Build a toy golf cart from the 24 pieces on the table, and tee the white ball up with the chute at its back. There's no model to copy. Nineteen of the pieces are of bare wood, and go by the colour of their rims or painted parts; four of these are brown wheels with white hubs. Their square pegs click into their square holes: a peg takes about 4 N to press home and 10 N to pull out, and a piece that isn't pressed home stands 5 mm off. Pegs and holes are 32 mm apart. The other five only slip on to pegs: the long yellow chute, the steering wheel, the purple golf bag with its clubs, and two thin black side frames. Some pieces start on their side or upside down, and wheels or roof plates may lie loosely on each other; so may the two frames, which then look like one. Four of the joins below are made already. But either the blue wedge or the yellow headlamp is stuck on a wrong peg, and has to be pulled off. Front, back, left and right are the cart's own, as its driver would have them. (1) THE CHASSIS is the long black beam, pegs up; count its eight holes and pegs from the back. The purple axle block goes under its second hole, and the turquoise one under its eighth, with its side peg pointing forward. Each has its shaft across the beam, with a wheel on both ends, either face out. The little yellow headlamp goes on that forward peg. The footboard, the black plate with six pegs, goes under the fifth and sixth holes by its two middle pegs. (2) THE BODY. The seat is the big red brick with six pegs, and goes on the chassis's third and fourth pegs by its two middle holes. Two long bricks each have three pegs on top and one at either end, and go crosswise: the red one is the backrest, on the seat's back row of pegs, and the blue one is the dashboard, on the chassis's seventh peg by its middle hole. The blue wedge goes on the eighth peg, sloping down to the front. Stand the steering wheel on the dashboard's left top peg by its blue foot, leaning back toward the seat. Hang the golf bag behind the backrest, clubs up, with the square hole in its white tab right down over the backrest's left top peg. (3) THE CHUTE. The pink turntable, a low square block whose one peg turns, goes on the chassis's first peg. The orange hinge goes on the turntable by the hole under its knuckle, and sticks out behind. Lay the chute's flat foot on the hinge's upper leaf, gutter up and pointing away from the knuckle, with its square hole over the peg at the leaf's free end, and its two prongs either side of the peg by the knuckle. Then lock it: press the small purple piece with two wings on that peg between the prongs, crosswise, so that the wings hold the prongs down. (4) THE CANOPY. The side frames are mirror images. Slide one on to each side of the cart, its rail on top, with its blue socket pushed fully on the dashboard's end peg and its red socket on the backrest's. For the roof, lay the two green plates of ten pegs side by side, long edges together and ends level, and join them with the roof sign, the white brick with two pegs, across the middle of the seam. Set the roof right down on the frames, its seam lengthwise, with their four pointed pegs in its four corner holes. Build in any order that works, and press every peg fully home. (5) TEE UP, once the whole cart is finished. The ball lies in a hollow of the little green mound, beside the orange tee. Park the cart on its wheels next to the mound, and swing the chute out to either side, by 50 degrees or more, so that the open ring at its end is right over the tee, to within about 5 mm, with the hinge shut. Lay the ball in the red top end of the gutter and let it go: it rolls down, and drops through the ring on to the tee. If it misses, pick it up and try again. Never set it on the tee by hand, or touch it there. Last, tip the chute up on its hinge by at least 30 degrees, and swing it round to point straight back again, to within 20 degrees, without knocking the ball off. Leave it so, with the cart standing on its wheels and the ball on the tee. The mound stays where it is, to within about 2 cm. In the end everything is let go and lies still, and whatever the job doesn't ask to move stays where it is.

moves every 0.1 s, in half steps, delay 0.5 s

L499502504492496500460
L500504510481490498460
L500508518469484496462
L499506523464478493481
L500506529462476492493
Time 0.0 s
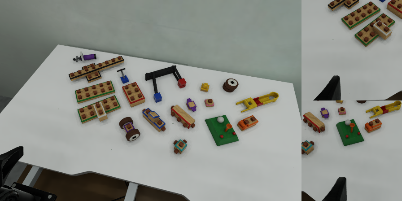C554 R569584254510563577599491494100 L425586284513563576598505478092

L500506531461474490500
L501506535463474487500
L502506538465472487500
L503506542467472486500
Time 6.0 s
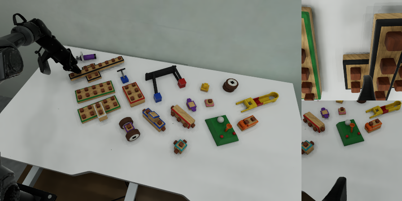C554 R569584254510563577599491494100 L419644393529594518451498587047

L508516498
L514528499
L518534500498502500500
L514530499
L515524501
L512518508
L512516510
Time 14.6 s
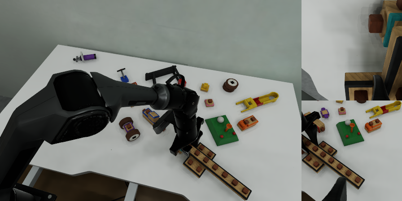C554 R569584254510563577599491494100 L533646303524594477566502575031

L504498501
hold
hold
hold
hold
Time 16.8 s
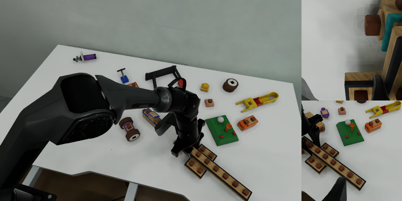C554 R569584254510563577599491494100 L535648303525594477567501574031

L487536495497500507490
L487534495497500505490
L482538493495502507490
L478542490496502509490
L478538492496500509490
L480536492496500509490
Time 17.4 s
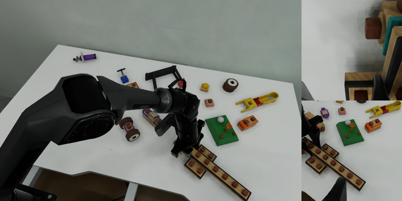C554 R569584254510563577599491494100 L535649303525594477567500574031

L491514498499500504490
L503490504500500498490
L500492502
L500496502
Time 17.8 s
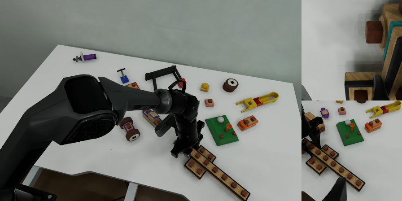C554 R569584254510563577599491494100 L535650303525594476567501574031

L500496502
L501496504
L499496504
L499496504
L500496502
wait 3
R502502508490500502467 L493470504
R503506516480500504467 L485442505502498500490
R504508522473500506481 L467426507504500499490
R503504526473498506500 L447428513508500500490
R504502530475498505500 L434436518511502502490
R503500524482498504500 L447460513509504504490
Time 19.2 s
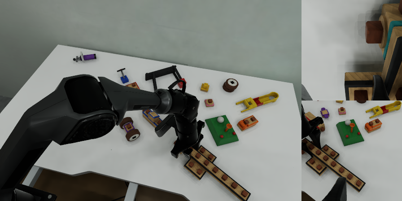C554 R569585254510564576599492494086 L535649303526594476567500574031

R506502527480498504500 L448462517515512503490
R507504533476498505500 L442458518521518502490
R510504537475498505500 L439454519523522501490
R510508551471496508500 L439452523529526500490
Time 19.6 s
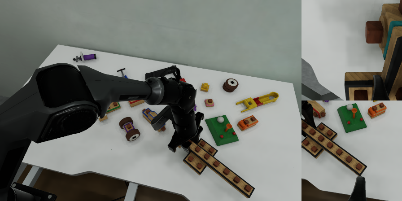C554 R569587257507576564600494496067 L530636305528594479566496575031

R509512565466492513500 L439452529533532501490
R510516578466492513500 L444460528535534501490
R511520583470490512500 L450466527533534503490
R509516572478492511500 L463478520527526503490
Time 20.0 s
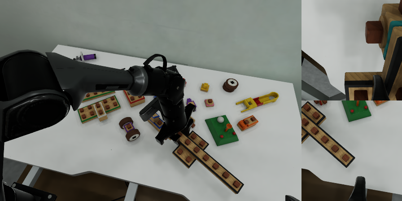C554 R570588261505585552600495497067 L522628307527595485572491569031

R509518572484492509500 L469482519525524503490
R508520578487492509500 L469484519526526505490
R509522584489490508500 L469482519526526505490
R511524585491490508500 L471482520526528505490
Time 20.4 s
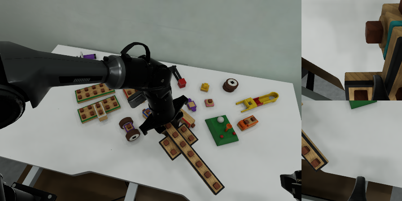C554 R573591274496595532600503502067 L513619311526596497583479552031

R509526586495490507500 L473484520526528505490
R510524588497490507500 L473484520526528505490
R506516560499494504500 L480490514517520505490
R506516560501494504500 L482492514517520505490
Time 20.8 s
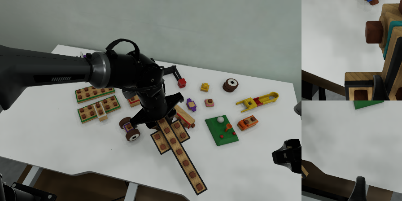C554 R574595284491597523600508506067 L509616312525597504588475540031

R506520568503492504500 L481490516520522506490
R509526582505492503500 L477488517524526507490
R504518558505494503500 L484492513520520506490
R504518560505494503500 L486492513518520507490
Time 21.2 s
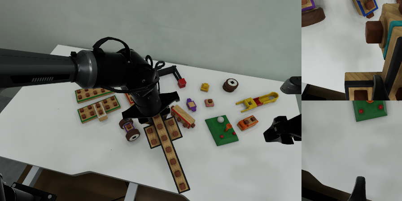C554 R577599298487597518599511511067 L505613315525596511594473524031

R506520568507492503500 L485492515520522506490
R509526582507492503500 L481488516522526508490
R504520558507494503500 L486492513517520505490
R504520558507494503500 L486492513518522507490
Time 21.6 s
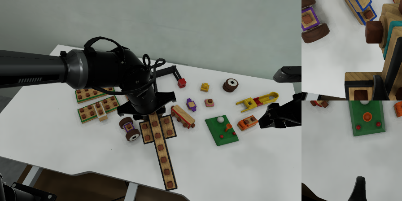C554 R578603309485597519598513515067 L502611316523596517596475511031

R506522568509492502500 L486492513520524508490
R509526582511492502500 L485490515522528510490
R504520558508494500500 L488492513518520507490
R504520558510494500500 L490492510518522507490
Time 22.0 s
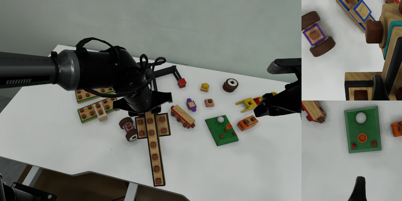C554 R580607319483596521597513519067 L500610318523595522597477499031

R504524569510494500500 L490492510518524509490
R507528582512492500500 L488490513522530510490
R504520558510494500500 L494494509518522507490
R503520556510494500500 L494494509518522509490
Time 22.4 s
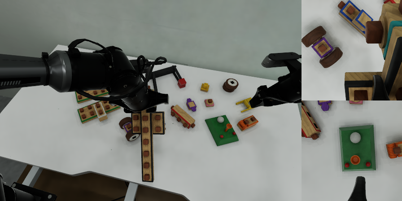C554 R582611329482595524597513522067 L497608319522594526597481488031

R503524567512494500500 L492492510518526511490
R506530580514494499500 L490490510521530512490
R503522556510496500500 L493492507516522509490
R503524556512494500500 L496494509516522509490
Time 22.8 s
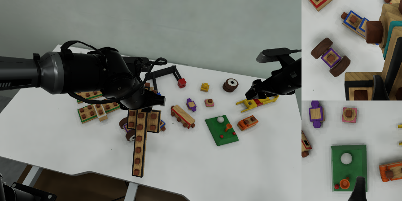C554 R583616339482594528596511526067 L495607321521593531596486476031

R503528567514494499500 L494494509518526509490
R506534580516492499500 L492492510521530512490
R503524556512496500500 L496494509516522509490
R503526555512496498500 L496494509516522509490
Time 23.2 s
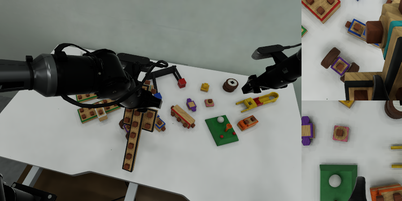C554 R585621349482593533595509530067 L493606322520591535593493464031

R505530562514496497500 L496494509517526511490
R505540575516494497500 L494492509519530514490
R504554569514494497500 L494492511521532514490
R502562561512494498500 L494492511521532514490
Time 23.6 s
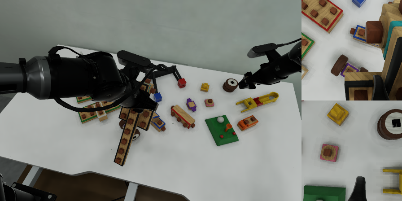C554 R587627360481590538594505534067 L492605323520589540588501453031

R501564555510496498500 L496492509521532514490
R499540535508498500500 L494492511524534518490
R496516519 L493492514525538521490
R494498511 L493492514527542523490
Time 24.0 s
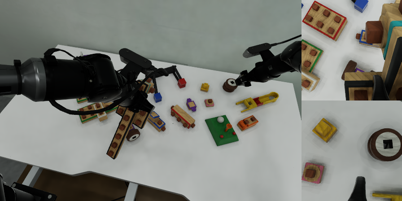C554 R589635370482588544593501537067 L490604325520588544581510442031

R496490511 L494492511528544525490
R496492509 L494494511526544525490
R495494507 L497494513526544525490
R497496505 L497494513526544527490
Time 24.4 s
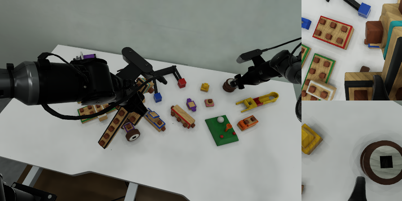C554 R589643375482587546593500538067 L488603326520585550568524431031

R496498503 L497496513526544527490
L498496511524544528490
L500498510524542528490
L500498510524542528490
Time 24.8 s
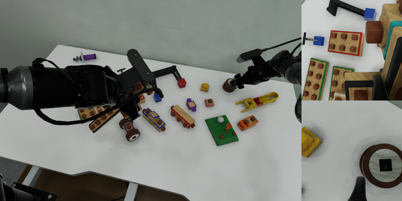C554 R589642375482586547593499538067 L487603328521581555547541422031

L500500510522542528490
L502500510522542530490
L504502509522542530490
L506504509522542530490
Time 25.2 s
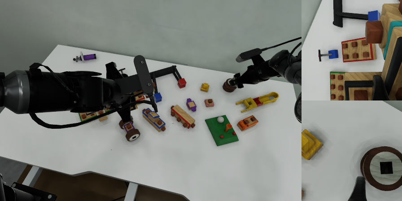C554 R589642376481586547593499538067 L486602329522577559522555420031

L506508507521542531490
L509512506519544533490
L511516504519544533490
L515520503517544533490
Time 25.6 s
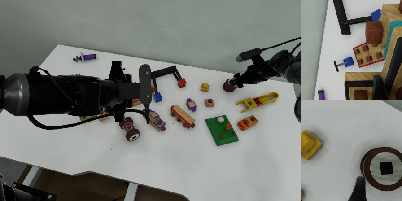C554 R589642376481586547593499538067 L486602331524575562500564423031

L517522503517542533490
L521526502517542533490
L524528499515544534490
L536532497515544532490
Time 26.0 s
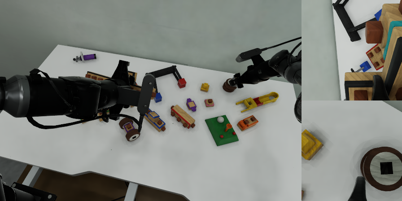C554 R589642376481586547593499538067 L488602332527572564474570433031

L544536493513546532490
L547532492511538524490
L547526490508530517490
L541522492504522511490
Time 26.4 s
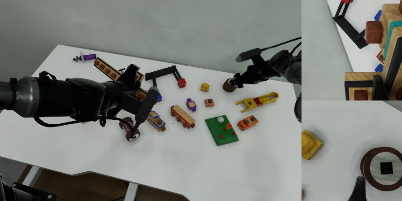C554 R589642376481586547593499538067 L490605333529571564450569447031

L535518493504518509490
L529516494504514509490
L525514493504514507490
L523512493504512507490
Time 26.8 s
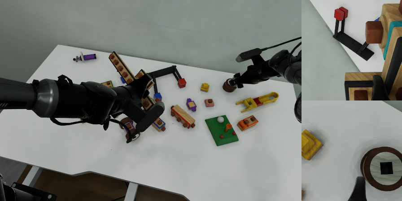C554 R589642376481586547593499538067 L496610332532572561432563462031

L522512496504512507490
L524512495504512507490
L518512496503510505490
L513508495503508504490
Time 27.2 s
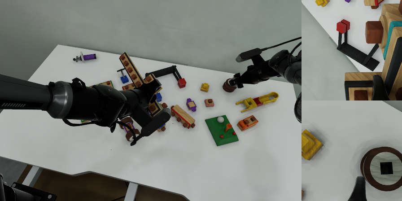C554 R589642376481586547593499538067 L500613331533573560428560466031

L509506496501506504490
L507504496500506502490
L507504496
L505506497
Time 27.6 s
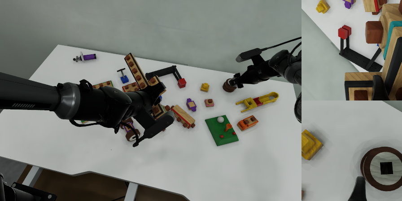C554 R589642376481586547593499538067 L503614331534573559425559469031

L504506497
L504502499
hold
hold
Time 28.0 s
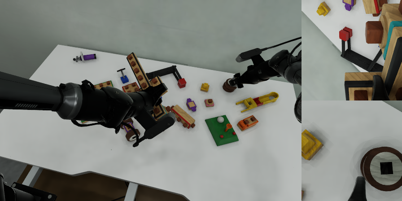C554 R589642376481586547593499538067 L503614330534573559425559471031

hold
hold
R495514505498498498500
R490526510498496498500
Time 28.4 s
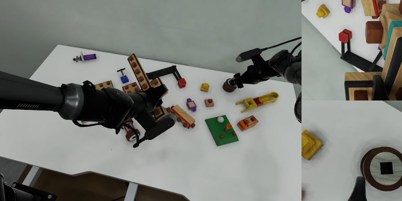C554 R589642376481586548593499538067 L504615330535574558424559471031

R488534511496494499500
R488532502494494499500
R490526500494496499500
R494522499
R494522501
R494522501
R494522501
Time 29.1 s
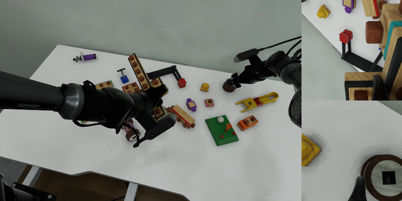C554 R587645378481586548592499540067 L504615330535574558424558472031

R494522501
R494518499
R495514495
R496510493
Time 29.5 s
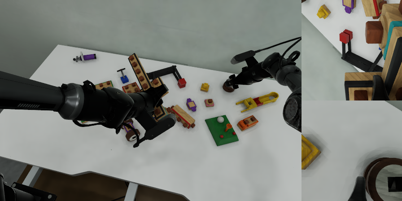C554 R587648380481586548592499540067 L504615330535574558424558472031

R499506494
R499506494
R498506492
R499506494
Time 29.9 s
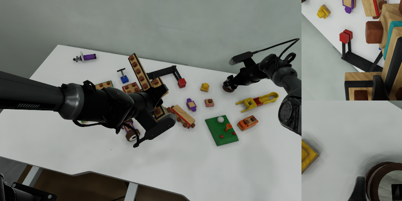C554 R586650381481586547592499540067 L504615330535574558424558472031

R499506496
R499504496
hold
hold
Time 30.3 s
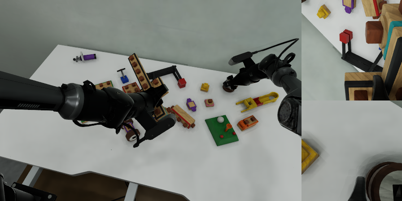C554 R586650380481586546592499540067 L504615330535574558424558472031

R500500500500500500460
R500500500500500500460
R500498500500500500460
R500498500500500500460
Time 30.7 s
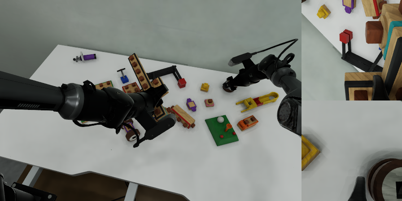C554 R586651380481587545591499540067 L504615330535574558424558472031

R500500500500500500460
R500500500500500500460
hold
hold
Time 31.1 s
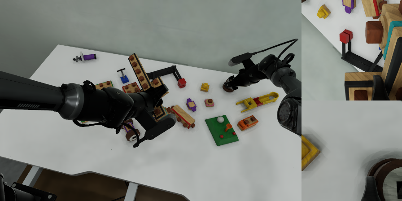C554 R586651380481587545591499541051 L504615330535574558424558472031

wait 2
R500470498 L505502503506502507490
R498440498 L507504507511506516490
R498444498 L506504507511504514490
R486434491495510507490 L504504511514504518490
R474434475489518515490 L505508515517504521490
R472446473487518515490 L505506515517506523490
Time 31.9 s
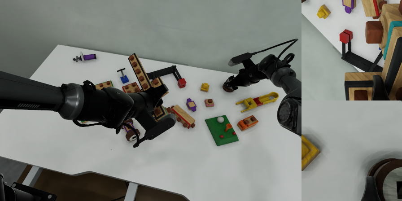C554 R586650380480587545591500541051 L505615330534573559423558473031

R465452468483522518490 L506508517520508527490
R460458463482528520490 L508510521522510530490
R454464454476532523490 L511522522525510534490
R450466453477534525490 L513530522526510536490
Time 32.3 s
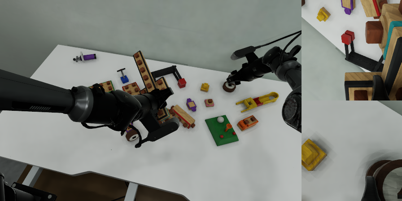C554 R584641378480588544593503537051 L506616331531572562417552480031

R450472453475534526490 L505522515519506525490
R452474453475534526490 L498508511511502514490
R450476453475534528490 L494496509507498505490
R445478452477534529490 L494492509504498501490
